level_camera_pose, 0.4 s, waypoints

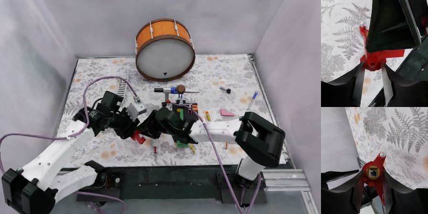R -105 742 326, -74 53 41, 51 84 -19, 28. L -142 715 307, 49 84 25, 56 -8 -82, 29. Camera 853, -2 86 51, 100 2 0
R474686331426553541551584481028 L464679327549584525556492418029

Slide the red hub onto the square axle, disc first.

R474685332426553541550584482000 L459671324549584525556492417029
